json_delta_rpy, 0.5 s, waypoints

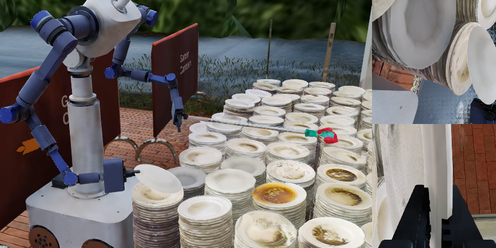R 250 -247 594, 82 58 -1, 3 -2 100, 4. L 272 238 647, 40 -70 -59, 29 -51 81, 64. Camera 995 -1688 1411, -32 88 -34, 94 34 0

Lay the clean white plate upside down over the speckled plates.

{"right": {"position": {"x": -1.0, "y": -4.6, "z": -3.8}, "rotation": {"roll": -3.3, "pitch": -2.7, "yaw": 0.2}, "grip": 0.00}, "left": {"position": {"x": 0.1, "y": 0.0, "z": 0.0}, "grip": 0.77}}
